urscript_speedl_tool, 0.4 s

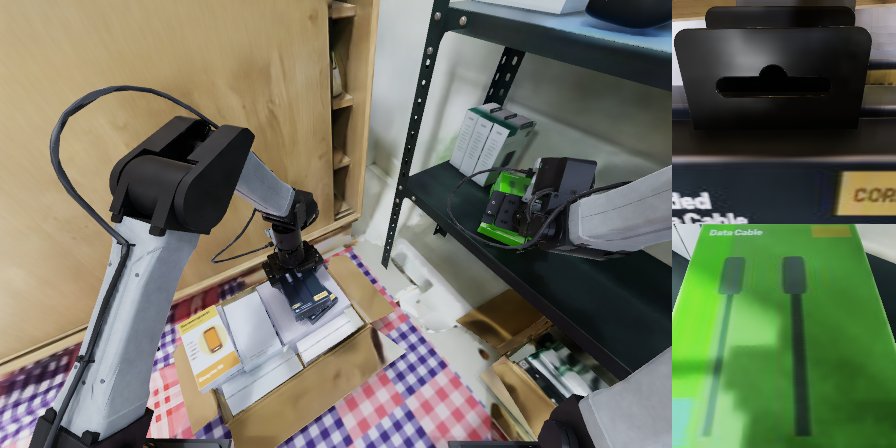R 385 404 420, 36 57 74, 90 0 -44, 93. L -104 595 382, 1 100 -4, 87 1 50, 87. Camera 863, 0 72 70, 100 0 0

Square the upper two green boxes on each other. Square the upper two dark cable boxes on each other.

speedl(in_tool([-0.010, -0.002, 0.006, 0.01, -0.03, -0.02]), a=5) # right
rq_move(66) # right
speedl(in_tool([-0.001, -0.002, 0.007, 0.00, 0.01, 0.00]), a=5) # left
rq_move(65) # left
